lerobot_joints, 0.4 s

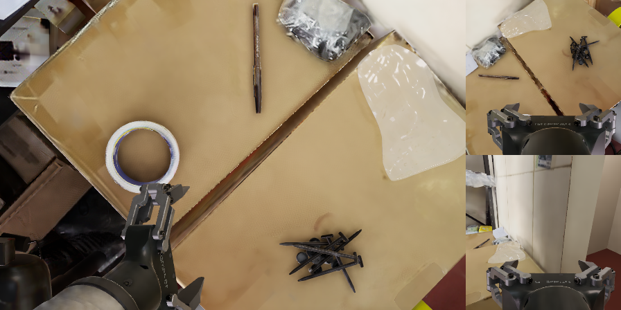R joints -105 57 71 134 42 -33 -22, 420 -342 180, 93 26 -28, 27 -96 1, 102. L joints 115 37 -75 -103 -62 34 46, 490 152 178, 20 -39 -90, -98 -16 -14, 102. Camera 593 151 720, -3 -7 -100, 2 -100 7
{"right_j1.pos": -105.0, "right_j2.pos": 57.3, "right_j3.pos": 71.0, "right_j4.pos": 133.6, "right_j5.pos": 42.1, "right_j6.pos": -33.3, "right_j7.pos": -22.5, "right_grip.pos": 100, "left_j1.pos": 114.8, "left_j2.pos": 37.0, "left_j3.pos": -74.9, "left_j4.pos": -102.8, "left_j5.pos": -62.2, "left_j6.pos": 34.4, "left_j7.pos": 46.3, "left_grip.pos": 100}

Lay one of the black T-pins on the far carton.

{"right_j1.pos": -105.0, "right_j2.pos": 57.3, "right_j3.pos": 71.0, "right_j4.pos": 133.6, "right_j5.pos": 42.1, "right_j6.pos": -33.3, "right_j7.pos": -22.5, "right_grip.pos": 100, "left_j1.pos": 116.6, "left_j2.pos": 57.9, "left_j3.pos": -75.0, "left_j4.pos": -95.6, "left_j5.pos": -65.7, "left_j6.pos": 34.4, "left_j7.pos": 51.2, "left_grip.pos": 100}
